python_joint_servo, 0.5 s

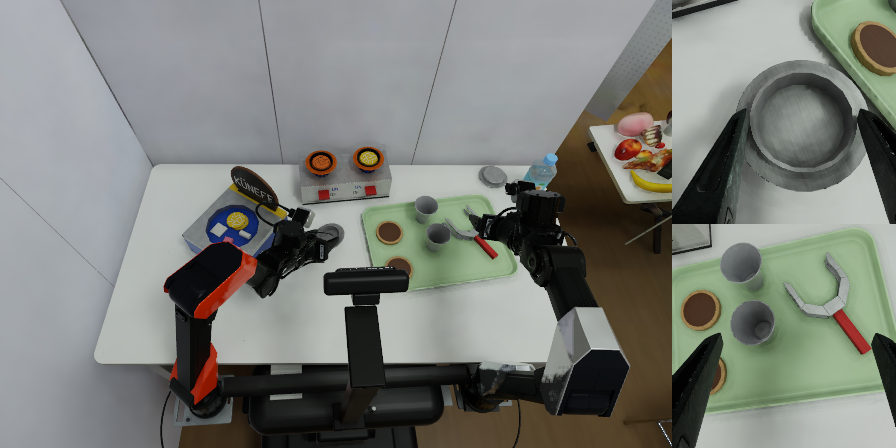R joints -1 75 -67 30 6 6, 299 -320 223, 76 7 -64, -3 -99 -14, 86. L joints -38 109 -39 -47 -2 -18, 352 47 64, 67 -58 -46, -49 -81 32, 65. Camera -169 40 955, 53 -2 -85, -1 -100 1
right.servo_j([-0.025, 1.310, -1.161, 0.521, 0.102, 0.105])
right.gripper.move(0.086)
left.servo_j([-0.672, 1.903, -0.678, -0.816, -0.043, -0.313])
left.gripper.move(0.065)

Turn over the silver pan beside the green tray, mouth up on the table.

right.servo_j([-0.133, 1.327, -1.213, 0.568, 0.109, -0.083])
right.gripper.move(0.085)
left.servo_j([-0.680, 1.931, -0.717, -0.746, 0.007, -0.050])
left.gripper.move(0.044)
